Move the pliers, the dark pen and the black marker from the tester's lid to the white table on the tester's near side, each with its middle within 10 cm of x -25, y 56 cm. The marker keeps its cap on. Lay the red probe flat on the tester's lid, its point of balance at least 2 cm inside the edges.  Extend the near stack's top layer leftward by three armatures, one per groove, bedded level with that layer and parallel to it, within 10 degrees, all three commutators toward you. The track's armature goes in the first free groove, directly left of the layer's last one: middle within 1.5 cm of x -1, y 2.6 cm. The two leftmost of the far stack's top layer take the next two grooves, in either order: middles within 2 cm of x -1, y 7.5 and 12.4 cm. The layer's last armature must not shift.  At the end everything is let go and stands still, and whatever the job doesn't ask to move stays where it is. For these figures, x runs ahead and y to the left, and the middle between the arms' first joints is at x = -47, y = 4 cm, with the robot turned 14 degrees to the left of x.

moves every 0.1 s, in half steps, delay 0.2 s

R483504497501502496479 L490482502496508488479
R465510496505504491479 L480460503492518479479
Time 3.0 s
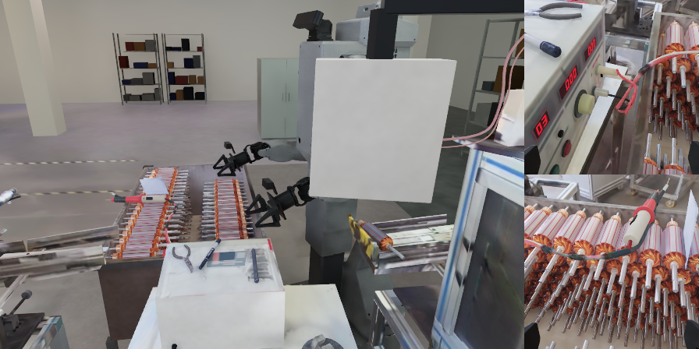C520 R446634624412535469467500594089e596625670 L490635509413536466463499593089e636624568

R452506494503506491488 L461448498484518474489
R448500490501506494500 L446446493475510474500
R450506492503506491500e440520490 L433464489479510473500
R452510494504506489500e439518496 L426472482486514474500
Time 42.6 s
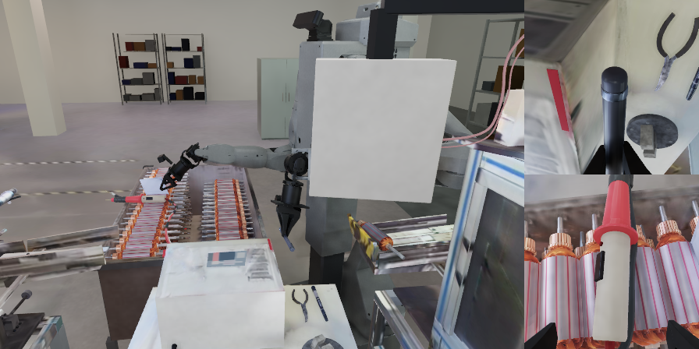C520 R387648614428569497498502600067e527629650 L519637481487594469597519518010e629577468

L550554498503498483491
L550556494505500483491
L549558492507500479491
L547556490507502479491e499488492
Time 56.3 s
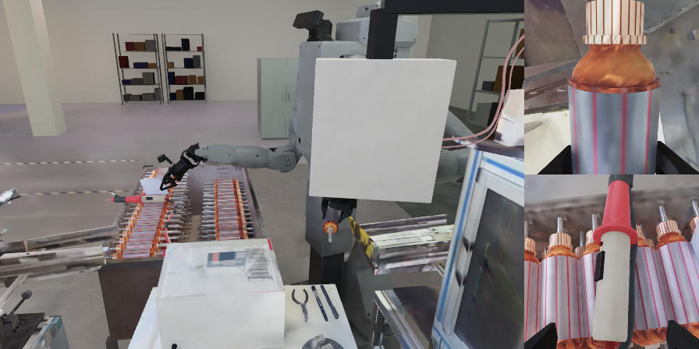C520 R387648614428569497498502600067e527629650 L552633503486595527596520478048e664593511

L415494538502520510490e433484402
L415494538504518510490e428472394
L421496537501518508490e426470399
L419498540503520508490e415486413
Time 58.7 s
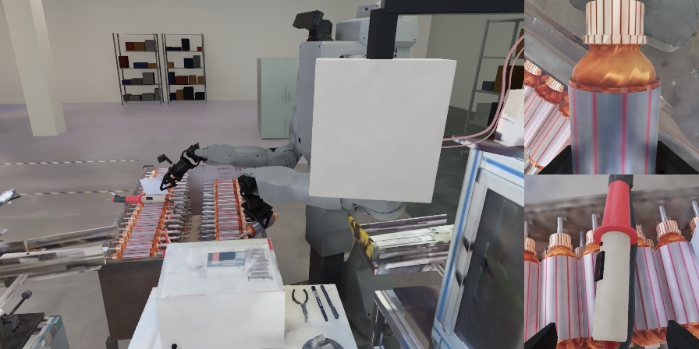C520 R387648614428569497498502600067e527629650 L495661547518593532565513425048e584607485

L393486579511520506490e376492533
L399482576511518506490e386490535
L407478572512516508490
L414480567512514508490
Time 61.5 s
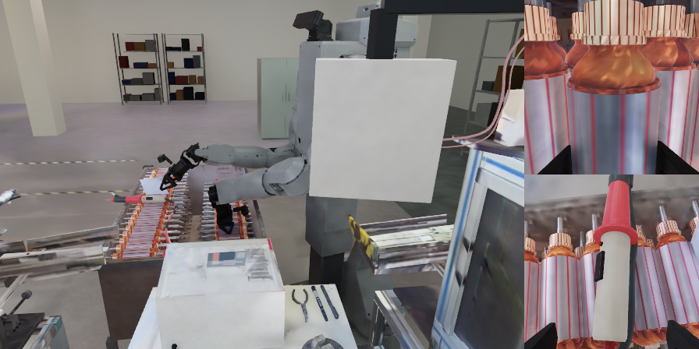C520 R387648614428569497498502600067e527629650 L462694597515594531513529405048e530602514

L492494501
L494494501
L492494501
L492494501
L494496501
L494496501
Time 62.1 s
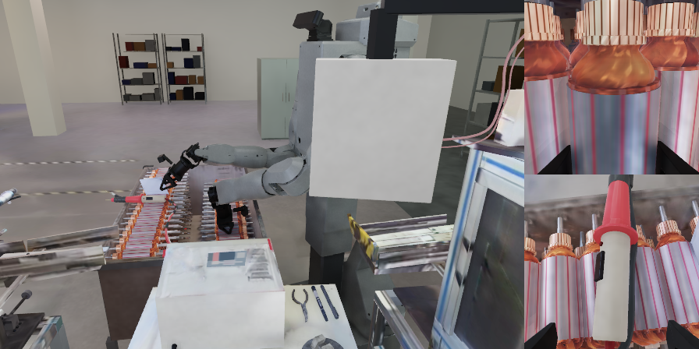C520 R387648614428569497498502600067e527629650 L461694597515594532513530406048e530603514

L494496501
L496496499
L496496499
L496496501
L496498501500500502514
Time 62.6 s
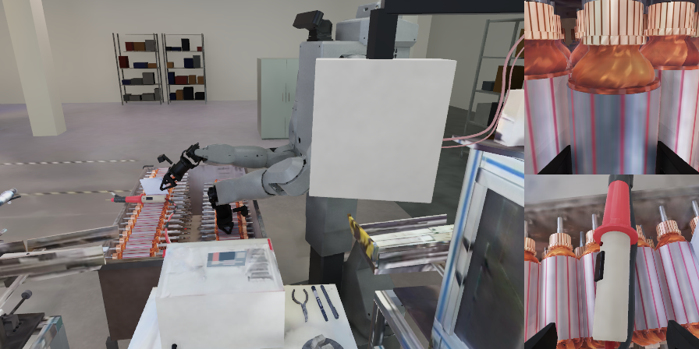C520 R387648614428569497498502600067e527629650 L461694597515593532513531406048e530602514

L498498498500500502507
L498498498500500500506
L505504503
L517512507
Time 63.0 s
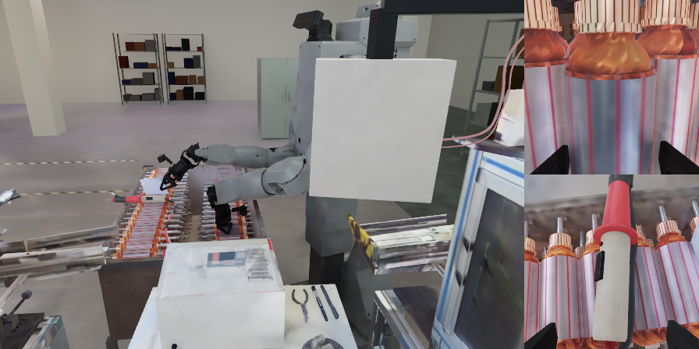C520 R387648614428569497498502600067e527629650 L458692596513594532513531406054e530602514

L519512507
L512498500
L501482494
L494462487
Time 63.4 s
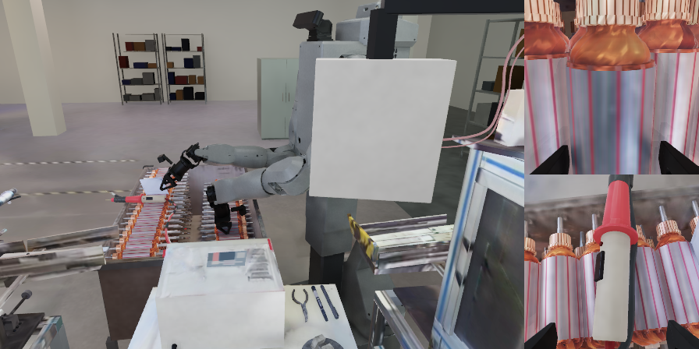C520 R387648614428569497498502600067e527629650 L460693597514593533513531406054e530602513

L486448476
L475428460500494498500e484456454
L469416446501488492500e481448448
L458416430502482486500
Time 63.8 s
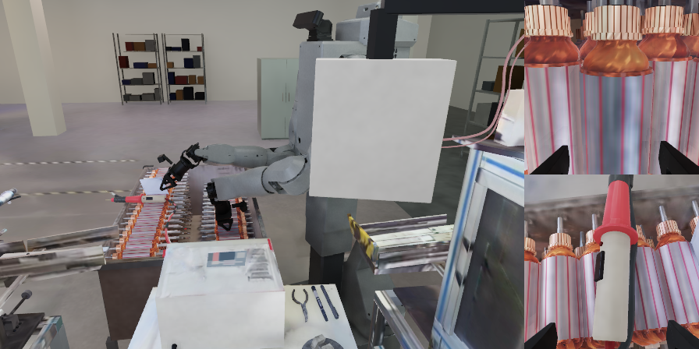C520 R387648614428569497498502600067e527629650 L460685595516593534515532406054e529598509

L457424426505476481500
L463440425506476477500
L467446426506476477500
L478470451502486488500
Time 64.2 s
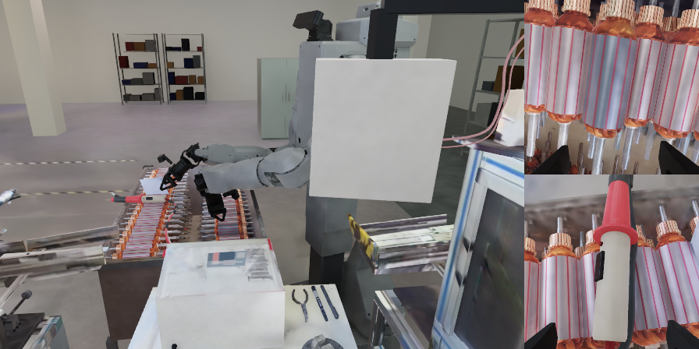C520 R387648614428569497498502600067e527629650 L454669583523588541533532411054e527591502

L488490478
L497500496
L501500508
L501498506
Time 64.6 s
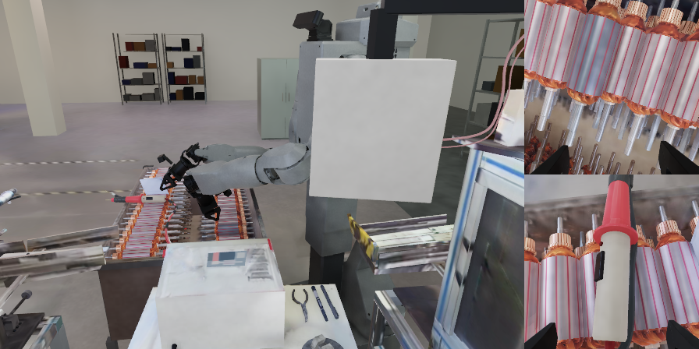C520 R387648614428569497498502600067e527629650 L450666575525587543541531414054e526588498

hold
hold
hold
L490488477502492488500
